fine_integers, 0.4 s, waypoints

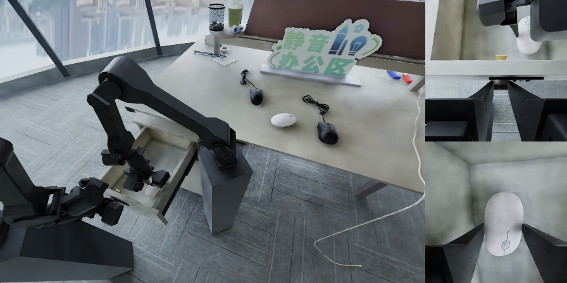R 99 -48 -183, -19 -10 -98, 66 72 -20, 49. L 57 94 -132, 36 -33 -87, -67 -74 0, 16. Camera -266 -167 471, 58 -23 -78, -36 -93 0
9909,-4774,-18283,-10998,-27826,2442,4881,5678,9353,-13159,26856,-10321,6990,1579

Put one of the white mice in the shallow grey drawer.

9672,-5058,-19470,-10962,-27805,2510,3826,5693,9346,-13159,26854,-10312,7012,0
